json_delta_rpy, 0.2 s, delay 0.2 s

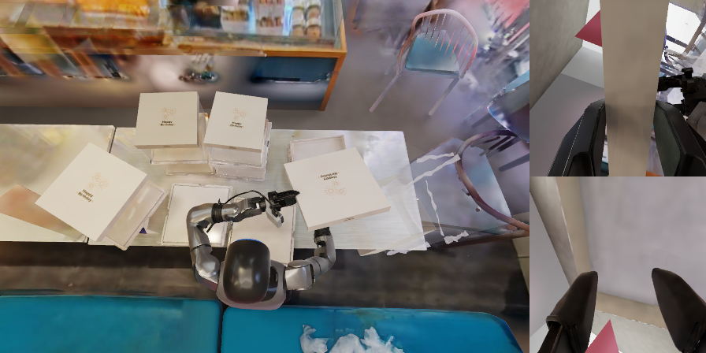R 348 -267 289, 59 -6 80, -80 -13 58, 40. L 246 -137 343, 24 -97 8, -31 -15 -94, 30. Camera 16 -30 1150, 35 0 -94, 2 -100 1

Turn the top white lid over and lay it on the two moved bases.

{"right": {"position": {"x": 2.1, "y": -1.9, "z": -1.6}, "rotation": {"roll": -0.2, "pitch": 1.0, "yaw": -0.6}, "grip": 0.49}, "left": {"position": {"x": 0.7, "y": 9.1, "z": -6.4}, "rotation": {"roll": -0.6, "pitch": -1.2, "yaw": 0.0}, "grip": 0.00}}
